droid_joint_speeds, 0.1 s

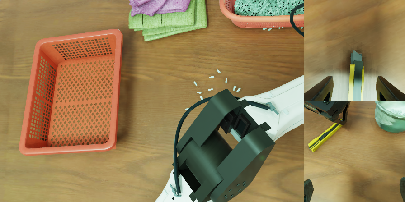R joints 1 3 10 -41 -9 -6, 191 -225 101, 82 15 -55, 18 -98 1, 91. L joints -50 139 115 -48 -8 -22, 372 -144 31, 30 -14 -94, -44 -90 0, 45. Camera -1 -2 852, 38 30 -88, 14 -95 -27

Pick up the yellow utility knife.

[0.00, 0.00, 0.00, 0.00, 0.00, 0.00, 0.00, 0.00, 0.01, -0.06, 0.06, 0.02, 0.02, 0.50]
